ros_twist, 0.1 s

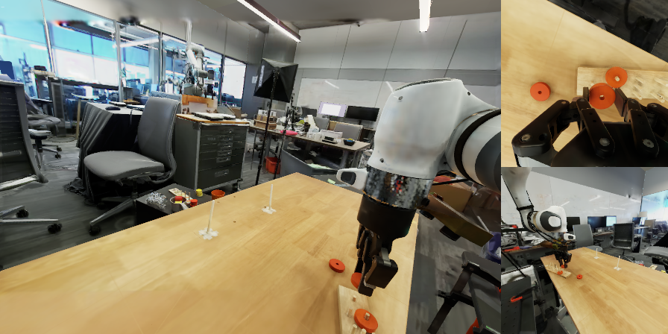R 390 219 74, -4 -1 -100, -42 91 1, 37. Camera 363 607 359, 63 -71 -30, -71 -69 13

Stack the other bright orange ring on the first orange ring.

twist: {linear: {x: -0.035, y: 0.028, z: -0.051}, angular: {x: 0.00, y: 0.00, z: -0.05}}
gripper: {position: 0.000}
